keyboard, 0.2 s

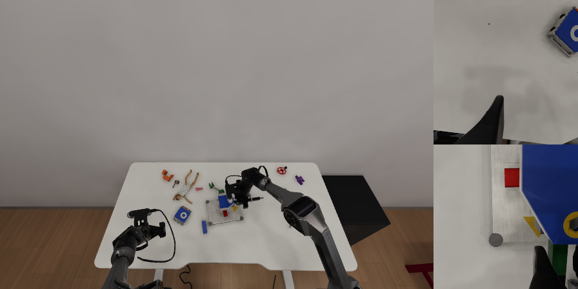R 93 916 439, -17 98 -4, -16 2 99, 27. L -281 835 272, 1 91 41, 99 -7 14, 89. Camera 1019, -1 75 67, 100 2 0

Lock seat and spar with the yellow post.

R> a1
